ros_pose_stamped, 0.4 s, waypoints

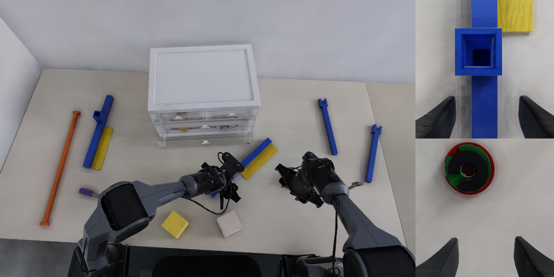R 225 -264 92, 1 0 -100, -69 -72 0, 48. L 256 -53 31, 24 -22 -95, -69 -72 -1, 54. Camera 10 -6 937, 41 2 -91, 5 -100 0
right_pose: {position: {x: 0.2248, y: -0.2640, z: 0.0919}, orientation: {x: -0.929, y: 0.371, z: -0.005, w: 0.000}}
right_gripper: {position: 0.0479}
left_pose: {position: {x: 0.2560, y: -0.0526, z: 0.0306}, orientation: {x: 0.915, y: -0.368, z: 0.154, w: 0.058}}
left_gripper: {position: 0.0541}

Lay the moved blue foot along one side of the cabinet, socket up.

right_pose: {position: {x: 0.2248, y: -0.2633, z: 0.0921}, orientation: {x: -0.928, y: 0.373, z: 0.000, w: -0.001}}
left_pose: {position: {x: 0.2651, y: -0.0596, z: 0.0203}, orientation: {x: 0.914, y: -0.365, z: 0.166, w: 0.067}}
left_gripper: {position: 0.0513}
